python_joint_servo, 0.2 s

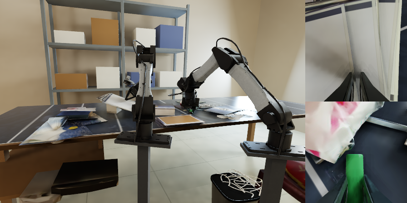R joints 37 137 101 -25 28 39, 490 39 17, 62 -11 -78, -16 -99 1, 23. L joints 11 135 113 -65 -48 -82, 433 447 89, -11 74 -66, 99 10 -6, 12. Camera -602 85 275, 97 18 -19, 19 -98 1
right.servo_j([0.638, 2.390, 1.764, -0.444, 0.480, 0.675])
right.gripper.move(0.023)
left.servo_j([0.200, 2.359, 1.973, -1.127, -0.843, -1.423])
left.gripper.move(0.012)

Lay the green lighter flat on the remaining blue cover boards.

right.servo_j([0.657, 2.326, 1.793, -0.546, 0.490, 0.694])
right.gripper.move(0.012)
left.servo_j([0.208, 2.372, 2.047, -1.130, -0.835, -1.329])
left.gripper.move(0.005)
